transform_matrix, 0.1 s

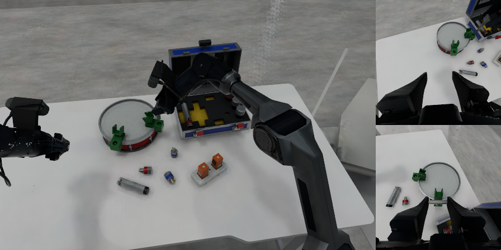R 463 37 159, 18 63 -76, 96 -27 1, 40. L 300 294 205, 57 -13 -81, -22 -98 0, 57. Camera -107 13 723, 65 -8 -76, -10 -99 2
right matrix: 0.198 0.964 0.177 0.463 0.732 -0.266 0.627 0.037 0.652 0.005 -0.758 0.159; gripper: 0.040
left matrix: 0.796 -0.216 0.566 0.300 -0.175 -0.976 -0.127 0.294 0.580 0.002 -0.815 0.205; gripper: 0.057

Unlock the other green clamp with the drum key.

right matrix: 0.186 0.963 0.193 0.467 0.727 -0.267 0.632 0.038 0.661 0.023 -0.750 0.154; gripper: 0.000
